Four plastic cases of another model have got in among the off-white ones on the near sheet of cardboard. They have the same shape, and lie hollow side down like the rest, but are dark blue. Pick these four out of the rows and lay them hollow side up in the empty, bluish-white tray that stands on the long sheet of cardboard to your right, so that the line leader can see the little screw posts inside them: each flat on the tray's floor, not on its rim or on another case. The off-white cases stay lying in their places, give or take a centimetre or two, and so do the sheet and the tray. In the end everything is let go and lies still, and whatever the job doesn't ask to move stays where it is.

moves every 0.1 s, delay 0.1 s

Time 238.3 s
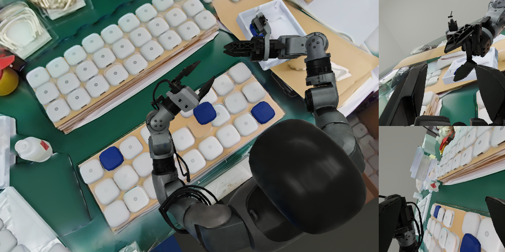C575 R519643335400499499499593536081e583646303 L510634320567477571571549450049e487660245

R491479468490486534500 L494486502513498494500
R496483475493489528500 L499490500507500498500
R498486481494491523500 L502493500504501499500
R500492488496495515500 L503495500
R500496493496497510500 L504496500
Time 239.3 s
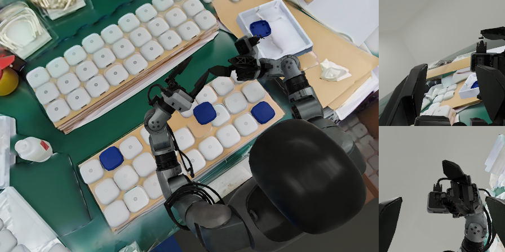C575 R517635323413454484451586517081e578653298 L508631321563466570575551457049e489661247

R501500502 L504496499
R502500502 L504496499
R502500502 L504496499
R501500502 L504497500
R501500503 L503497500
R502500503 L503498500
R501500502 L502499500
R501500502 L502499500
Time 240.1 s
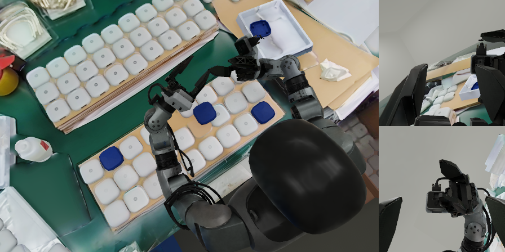C575 R517635322413454484451586517081e578653298 L508631321564466569574551457049e489661248

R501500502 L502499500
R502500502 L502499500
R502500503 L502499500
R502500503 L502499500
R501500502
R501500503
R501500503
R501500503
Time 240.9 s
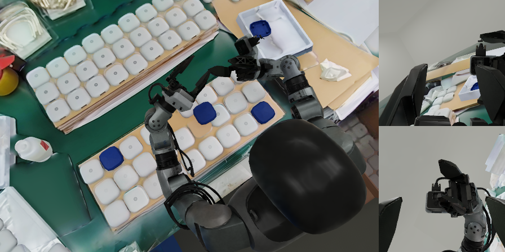C575 R517635322413453484451586517081e578653298 L509630321564466569574551456049e489661248

R501500503 L502503499498500501500
R501500502 L504505499495501503500
R501500502 L508511498488503508500
R501500502 L510516497482504512500
R501499502 L514525494473506517500
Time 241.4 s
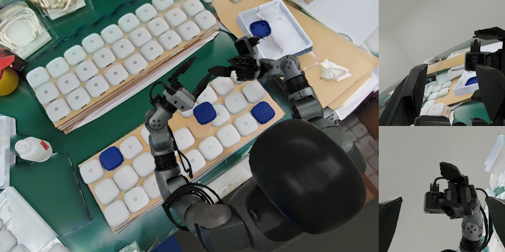C575 R517636323413454484451586517081e578653298 L511634321568479570569551448049e486658247

R502499502 L515530492467506520500
R502499502 L511536488463505523520
R501499502 L507541484461503523520
R501500502 L499545480460500524511
R501500502 L494548477460498524500
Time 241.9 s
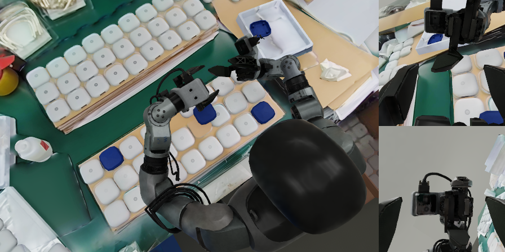C575 R517635323413454484451586517081e578653298 L515646316572532562550538422068e478649246

R501500502 L487549475461495523500
R501499502 L483549474463493522500
R501499502 L481543477470492519500
L481535481476492516500
L484524487484493511500
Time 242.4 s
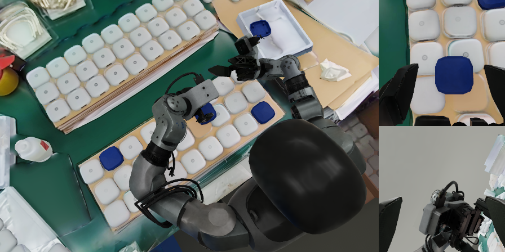C575 R517636323413454484452586517081e578653298 L511666304551580532546505412068e475638251

L486515493489494509500
L490508498495496505500
L493503501498497503500
L495500503
L495498503501497501500
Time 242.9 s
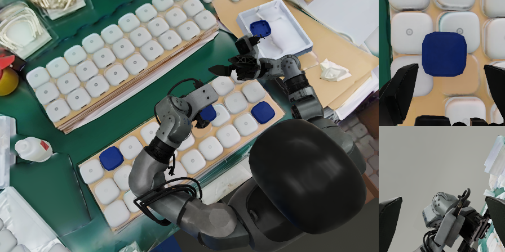C575 R517635323413454485452586517081e578653298 L509670301544587523549499413068e475636252

L495497504502497501500
L496497504502498501500
L496497504502498500500
L496497504
L496497505503498500500
L496497505503498501500
L496497504502498501500
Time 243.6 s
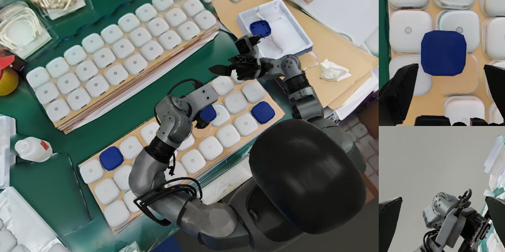C575 R517635323413454485452586517081e578653298 L509671301544587523549498413068e475637252

L496497504
L496497504
L496497504
L496497504
L496502506504499500510
L496508508507500498510
L500516511508501498505
L502520515508500499500
L502516514506499500500
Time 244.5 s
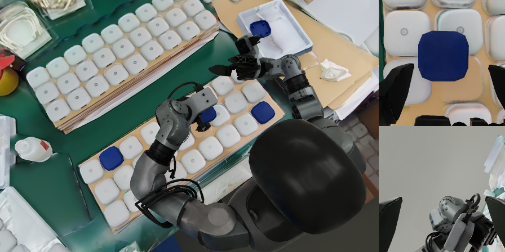C575 R517635323413454485452586517081e578653298 L510675302547584525547500412078e475640251

L501513511503498501500
L500509509502498501500
L500508507502498501500
L497505505502498501500
L496502504502498502500
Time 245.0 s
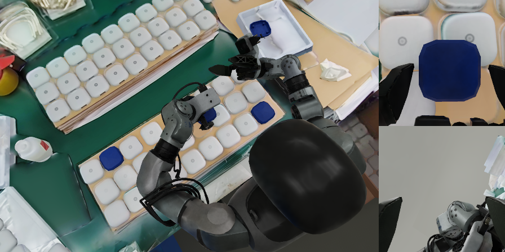C575 R517635323413454485452586517081e578653298 L513681305548583527547502412078e478644252

L495500504
L496499504
L496499504
L496498504
L495498504
L495498504
L495498504
L495498504
L495498504
